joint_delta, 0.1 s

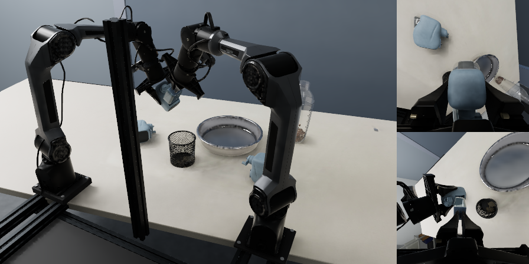R joints 58 93 -86 -3 55 76, 276 42 253, 43 47 -77, -22 -78 -59, 3. L joints -17 98 -81 -9 60 -74, 336 109 194, 25 -25 -93, 76 -54 35, 60. Camera -594 -331 649, 82 28 -50, 33 -94 0

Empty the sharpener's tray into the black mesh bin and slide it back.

R499508483501508498497 L498501499504501495459
